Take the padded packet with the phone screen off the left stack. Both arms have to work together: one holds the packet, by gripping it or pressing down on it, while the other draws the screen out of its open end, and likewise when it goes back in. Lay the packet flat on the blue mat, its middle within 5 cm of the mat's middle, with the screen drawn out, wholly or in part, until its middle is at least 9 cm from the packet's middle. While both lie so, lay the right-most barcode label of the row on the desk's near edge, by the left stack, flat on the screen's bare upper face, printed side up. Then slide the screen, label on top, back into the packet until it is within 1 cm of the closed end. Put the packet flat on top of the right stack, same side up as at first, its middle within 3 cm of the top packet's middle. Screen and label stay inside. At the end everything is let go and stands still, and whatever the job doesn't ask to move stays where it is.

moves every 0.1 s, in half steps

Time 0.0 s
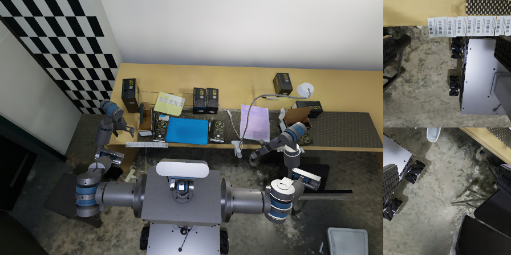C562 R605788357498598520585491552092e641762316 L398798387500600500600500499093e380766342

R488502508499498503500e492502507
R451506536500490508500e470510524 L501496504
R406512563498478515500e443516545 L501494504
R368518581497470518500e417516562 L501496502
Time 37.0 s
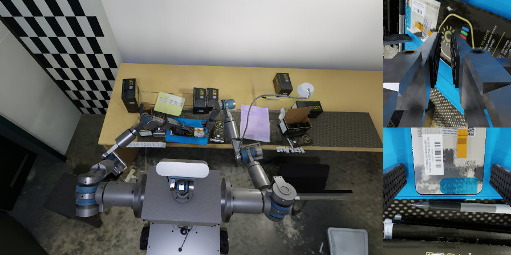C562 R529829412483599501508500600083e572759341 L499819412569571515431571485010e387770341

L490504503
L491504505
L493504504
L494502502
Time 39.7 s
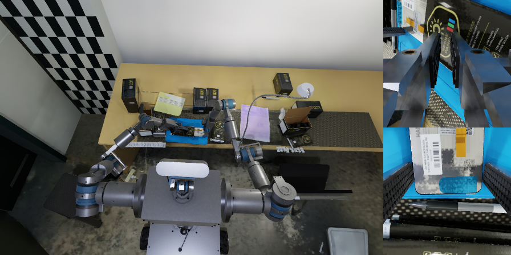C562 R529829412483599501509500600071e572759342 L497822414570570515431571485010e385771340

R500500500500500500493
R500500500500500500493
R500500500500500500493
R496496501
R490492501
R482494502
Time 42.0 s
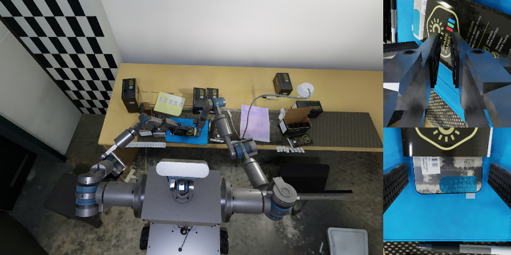C562 R515829413483599500509501600080e564752343 L497822414569570515431571485010e385771340

R506488500500500500482
R512476498500500500482
R514480498509502495468
R514488498519502488480
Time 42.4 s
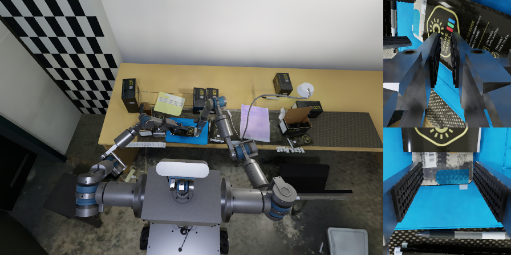C562 R516824414484599505509497600052e564753343 L497822414569570515431571485010e385771340

R513494496521502485469
R516494497521502485480
R516492497521502487468
R513492496521502487479
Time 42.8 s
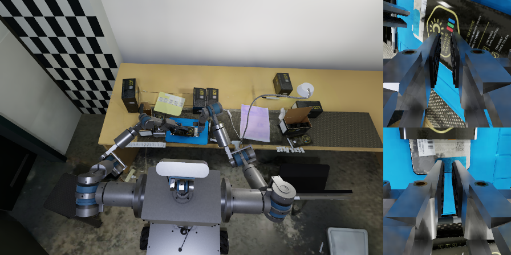C562 R520822413497597523509478597004e564763335 L497822414569570515431571485010e385771340

R507498496512500492492
hold
hold
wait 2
R510508499e506506498
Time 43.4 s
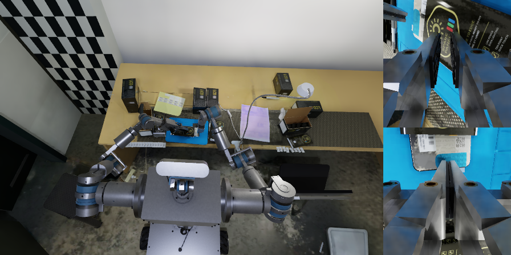C562 R521822412499597526509474596000e565766333 L497822414569570515431571485010e385771340

R530520497e520518490
R534524496e524520488
R518512497e511510495
R504502499
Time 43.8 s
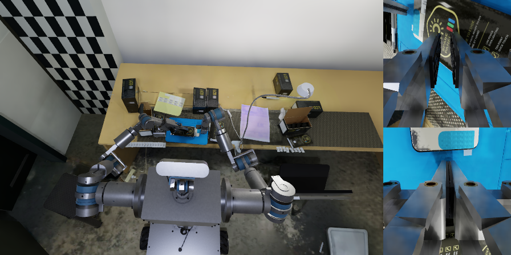C562 R526826411499597525509475596000e568769331 L497822414569570515431571485010e385771340

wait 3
R500502500
R500504500
R499504498
R500502500
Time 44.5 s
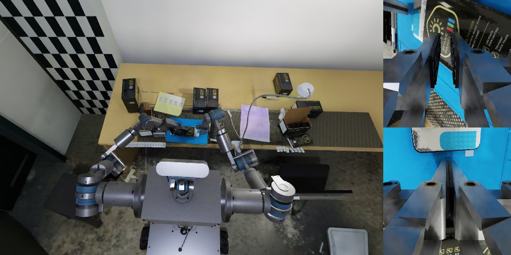C562 R526826411499597525509475596000e568769331 L497822414569570515431571485010e385771340

R500504500
R500506500
R500506500e511498509
Re514496510
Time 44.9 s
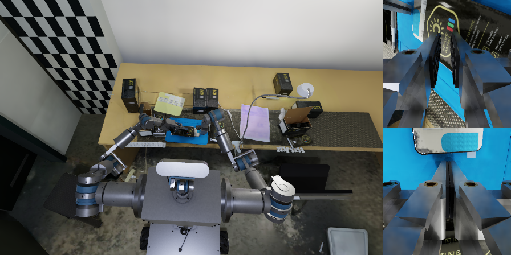C562 R525827411499597525509475596000e569770331 L497822414569570515431571485010e385771340

R500500500
R500500500
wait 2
R492500500
R484498501
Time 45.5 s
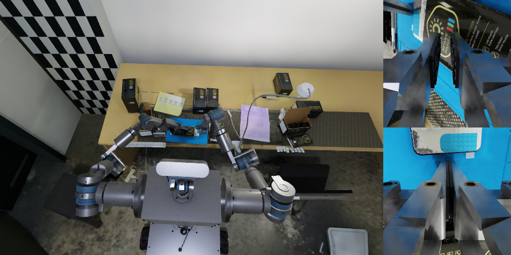C562 R525827411499597526509475596000e569769332 L497822414569570515431571485010e385771340

R480498502
R480500502
R480500502
R482498502
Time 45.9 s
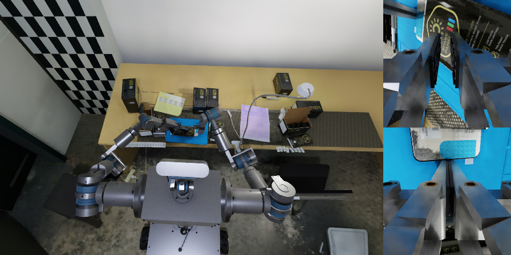C562 R521827412499597526509475596000e567767333 L497822414569570515431571485010e385771340

R487498500
R490500501
R488502502e503492510
R485500500e503492510
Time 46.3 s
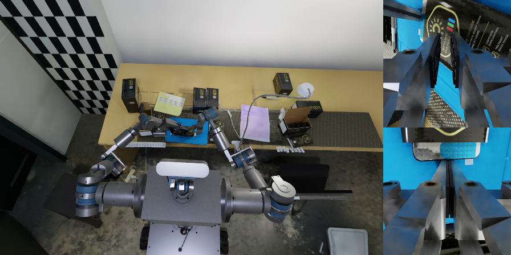C562 R518827412499597525509475596000e566766334 L497822414569570515431571485010e385771340

R487498500
R490500501
R490500501
R490500501
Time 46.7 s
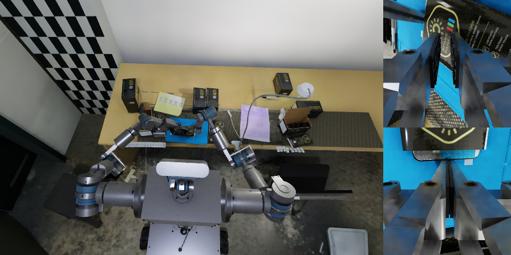C562 R516827412499597526509475596000e565765334 L497822414569570515431571485010e385771340

R492500500
R492500500
R492500500
R492500500
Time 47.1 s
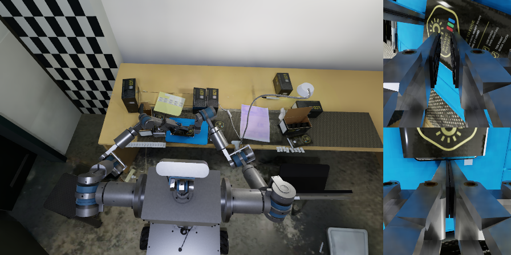C562 R515827412499597526509475596000e564764334 L497822414569570515431571485010e385771340

R494500500
R496500499
R496500501
R496500501
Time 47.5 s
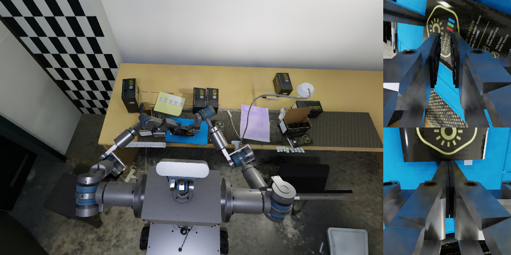C562 R514827413499597526509475596000e563764335 L497822414569570515431571485010e385771340

R494500500
R494500500e504494507
R494500500e507494508
R496500499
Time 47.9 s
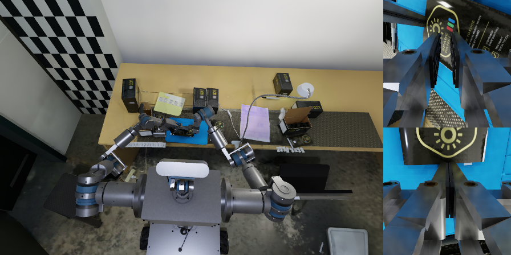C562 R513827413500597526509475596000e564763336 L497822414569570515431571485010e385771340

R494498502
R494500500
R494500500
R494500500
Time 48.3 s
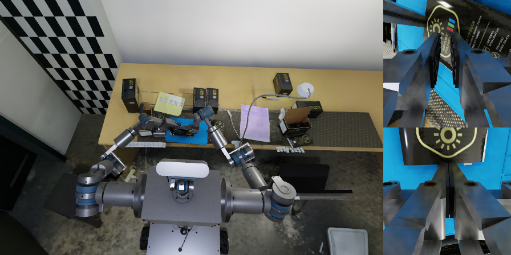C562 R513827413500597526509475596000e563763336 L497822414569570515431571485010e385771340

R496498499
hold
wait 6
R502490499497498505500 L502492499
R506480498497498509500 L503484501
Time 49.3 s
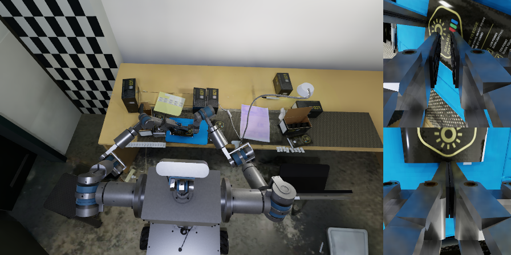C562 R512825412497597525509476597000e564763336 L496822414569571515431571485010e385771341

R502474499491498519519 L496472499
R494470500488496529519 L489462497
R482468503489496531540 L478458496
R470468505489496531531 L467458496
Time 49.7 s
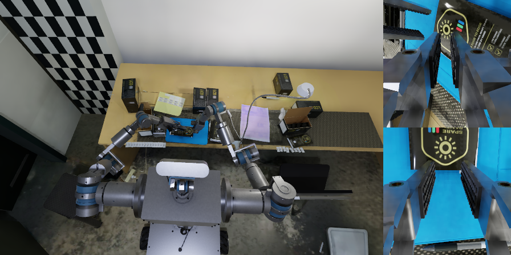C562 R509819412476596516509486599034e569762338 L493815412569571515431571485010e382769341

R470468505486498529540 L465458496
R473466506486496529533 L465458496
R472466505487496531539 L465458496
R472466505487498531525 L465458496
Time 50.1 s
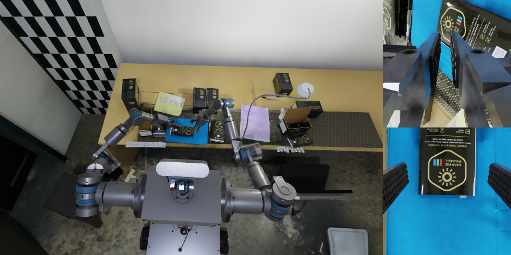C562 R503813413457590506509497600079e571759341 L486807411569571515431570485010e376766342

R485480505493498517513 L482476497
R497494503 L496494499
hold
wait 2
R488520502e494504495
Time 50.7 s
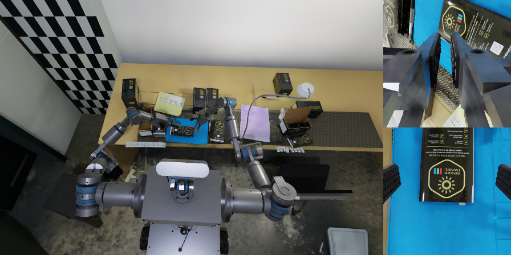C562 R501811414450587503508501600091e572758342 L483804411569571515431571485010e374765342

R468558504e482508491
R467564502e480508489
R485532498e490504495
R496506499
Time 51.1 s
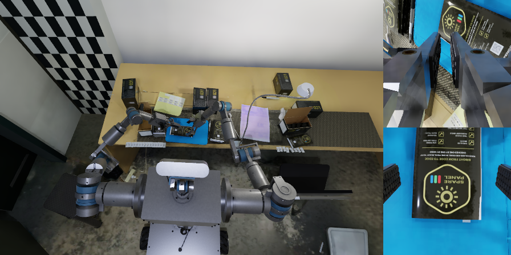C562 R496821414450587503508501600091e569759341 L483804411569571515431571485010e374765342

hold
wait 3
R496510499500504500500
R489518499500508500500
R489520499
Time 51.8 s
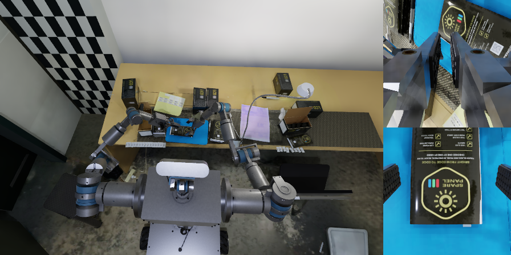C562 R495822414450586505511501599091e569759340 L483804411569571515431571485010e374765342

R489518499
R490516501
R490516501
R490518501
